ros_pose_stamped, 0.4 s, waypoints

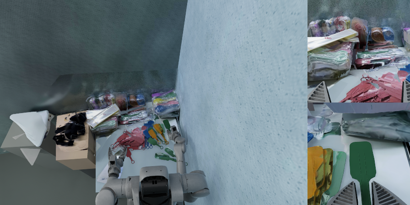R 542 -180 18, 68 15 -72, 22 -98 1, 26. L 328 265 218, 92 0 -40, 0 -100 0, 119. Camera -123 1 1455, 57 -3 -82, -7 -100 -1
right_pose: {position: {x: 0.5422, y: -0.1800, z: 0.0178}, orientation: {x: -0.921, y: -0.102, z: -0.374, w: 0.038}}
right_gripper: {position: 0.0261}
left_pose: {position: {x: 0.3280, y: 0.2648, z: 0.2177}, orientation: {x: -0.838, y: 0.000, z: -0.546, w: 0.002}}
left_gripper: {position: 0.1192}

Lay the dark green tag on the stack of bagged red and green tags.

right_pose: {position: {x: 0.5376, y: -0.1822, z: 0.0146}, orientation: {x: -0.921, y: -0.100, z: -0.375, w: 0.038}}
right_gripper: {position: 0.0000}
